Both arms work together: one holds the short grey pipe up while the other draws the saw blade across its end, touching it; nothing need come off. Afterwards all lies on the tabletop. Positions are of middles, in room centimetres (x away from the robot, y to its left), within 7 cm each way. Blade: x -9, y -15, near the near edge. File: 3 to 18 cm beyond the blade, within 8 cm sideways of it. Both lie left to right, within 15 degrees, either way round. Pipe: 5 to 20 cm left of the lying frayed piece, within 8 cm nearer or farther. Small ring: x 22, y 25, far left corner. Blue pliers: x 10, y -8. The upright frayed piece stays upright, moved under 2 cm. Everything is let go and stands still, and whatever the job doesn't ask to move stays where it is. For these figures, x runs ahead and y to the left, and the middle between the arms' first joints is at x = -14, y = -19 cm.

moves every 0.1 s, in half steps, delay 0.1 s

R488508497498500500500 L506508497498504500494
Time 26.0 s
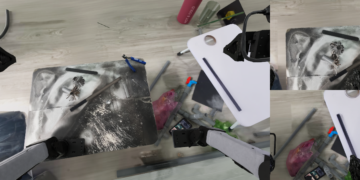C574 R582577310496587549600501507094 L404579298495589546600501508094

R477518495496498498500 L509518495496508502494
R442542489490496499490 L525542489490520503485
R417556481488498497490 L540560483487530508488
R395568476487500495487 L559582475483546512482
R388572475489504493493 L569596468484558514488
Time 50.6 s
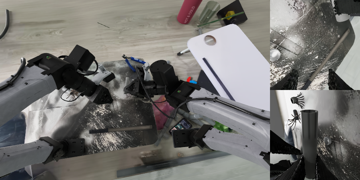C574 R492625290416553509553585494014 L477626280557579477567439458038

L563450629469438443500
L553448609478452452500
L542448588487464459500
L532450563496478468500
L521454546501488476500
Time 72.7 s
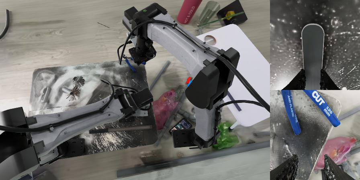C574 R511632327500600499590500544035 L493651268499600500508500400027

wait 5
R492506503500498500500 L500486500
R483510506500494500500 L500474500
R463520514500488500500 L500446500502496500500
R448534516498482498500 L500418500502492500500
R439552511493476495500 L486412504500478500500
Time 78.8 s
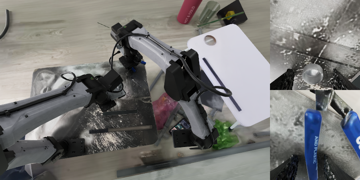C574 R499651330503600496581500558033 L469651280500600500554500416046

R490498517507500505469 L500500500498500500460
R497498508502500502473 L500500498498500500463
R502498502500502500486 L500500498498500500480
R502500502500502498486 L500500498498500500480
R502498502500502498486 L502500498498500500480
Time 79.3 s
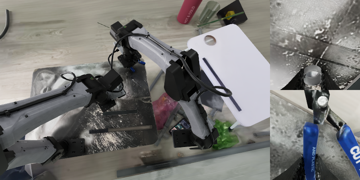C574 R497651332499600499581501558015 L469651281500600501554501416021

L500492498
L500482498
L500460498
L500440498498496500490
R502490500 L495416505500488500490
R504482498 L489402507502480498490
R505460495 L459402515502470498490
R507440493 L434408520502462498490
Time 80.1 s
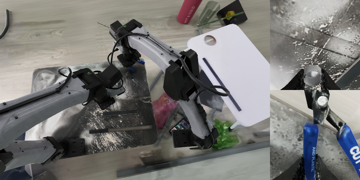C574 R496650333499600500581501558015 L468642283498600500560501420021

R504426485498500500490 L399420530502458498490
R503424475 L377426537502458498490
R491442445496500496490 L366428544502460498490
R473450423 L363428548504464498490
R449466387 L365438550504468498490
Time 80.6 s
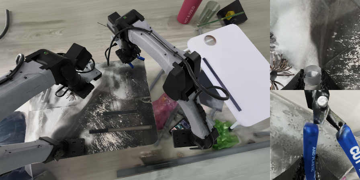C574 R494642331499600500581501558015 L442633293498600498584501446021

R432464365 L365448548504472498490
R417458359504504504490 L367472548502472498490
R406458368509506509490 L369496548500472498490
R407466376509510511490 L371520549498472498490
R415476379507510509490 L370530556500472498490
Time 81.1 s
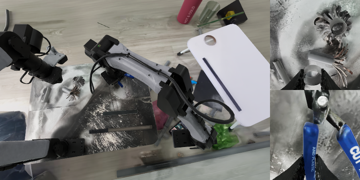C574 R478644302504600497579499562015 L412632302499600497596500473021

R430488397505512509490 L371532567506472499490
R442500414505510507490 L372534575510472501490
R461516446503510506490 L391538569512476503490
R476532467502510504490 L409542563512480503490
R490538485500508502490 L439542547510488503490
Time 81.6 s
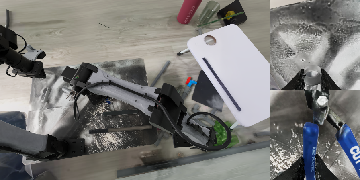C574 R467645286501600499579500561015 L389642310501600495600499495021

R497538494500506502490 L460542541510494503490
R497528494 L480528533510498503490
R497518494 L487520530510500503490
R495508495 L492510521508500501490
R497504494 L497508512
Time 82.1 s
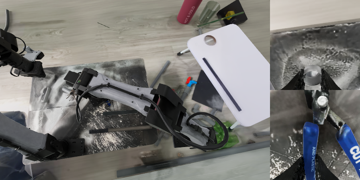C574 R466650285500600499581500559015 L382650315500600498600500499021

R499504494 L499506508
R501504492 L501504506
R503502492 L502504504
R501500492 L502502502
R501500494
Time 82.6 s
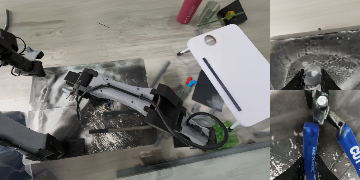C574 R466651285500600500581500558015 L382651316499600499600501499021

R501500494
R501500494
R501500494 L504502502
R501500494 L504502502
R501500494
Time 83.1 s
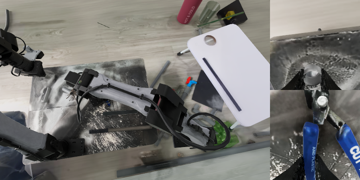C574 R466651285499600500582501558015 L382651316499600499600501499021

R502500496
hold
hold
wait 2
R502500498500500498519 L502500498500502500520
R502500498500500498519 L502498498500502500520
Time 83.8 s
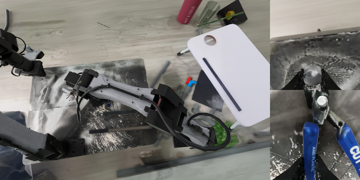C574 R466651285499600500581500558015 L382651316500600500600500499022

R502500498500500498517 L500498500500502500517
L498500498
R502488504 L498490498
R503478506 L496480498
R503450506500504500500 L498456498
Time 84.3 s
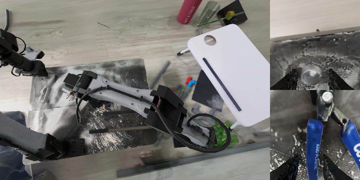C574 R466651284500600500581500559033 L382651316501600500600499499039

R501424508 L498432498502500504500
R503408510506508503500 L500404498506498503512
R511406511509512505500 L500380500515498504512
R538414512512514503518 L509352495525496505540
R550402518517516506518 L519336488531494506540
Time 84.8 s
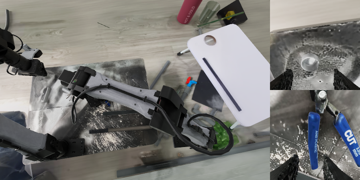C574 R467643283501600500583499556037 L383645315501600500600499499059

R576390529521516510525 L526336481531494504527
R587392540523518511516 L533350472527494503507
R597396551526520513526 L533388470518494500500
R598398565528522517518 L529414476512494499500
R597404569530522517521 L520440484508494499500
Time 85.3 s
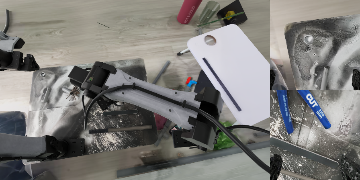C574 R484629282502600505587496550078 L386622312498599516600502501093

R592406564530520517512 L515452490508496499500
R567422555526514515507 L510456497508496501500
R548438549523510511500 L508454499510496501500
R525460541519506510500 L508454499510496503500
R514472535515504506500 L506454501510498503500
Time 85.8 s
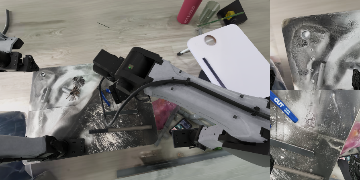C574 R499617288497599513591497541093 L387620310500599514600500502093

R506474534515502506500 L504458504510498503500
R502472534515502508500 L505470505508498503500
R502472534515502508500 L504488504
R502472534515502508500
R501474528513502507500 L502504502
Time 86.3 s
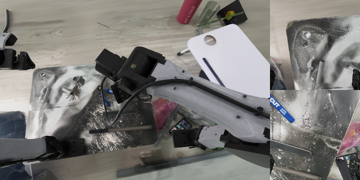C574 R501617289498599515592496540093 L388614311498598519600501504093

R498478518509500505500
R495486511506500503500 L498504500
R495492507 L498504500
R495492505 L498504500
R494492503 L498504500
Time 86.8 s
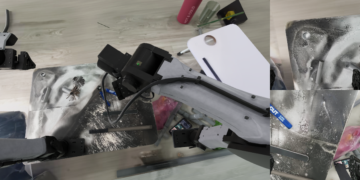C574 R501615291497598519592495539093 L388614311498598519600501504093

R496492500 L498504500
R496494500
hold
hold
hold
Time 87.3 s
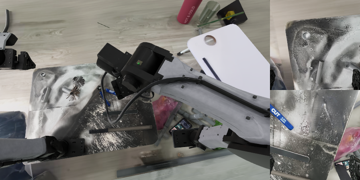C574 R501614292496598520592496539093 L388614311498598519600501504093

hold
hold
hold
hold
hold
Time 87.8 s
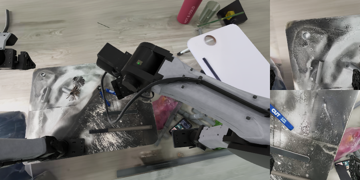C574 R501614292496598520592496539093 L388614311498598519600501504093

L500504498
L500504498
L500504498
L500504498
hold
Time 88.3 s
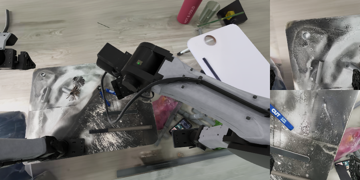C574 R501614292496598520592496539093 L388614311498598519600501504093

done
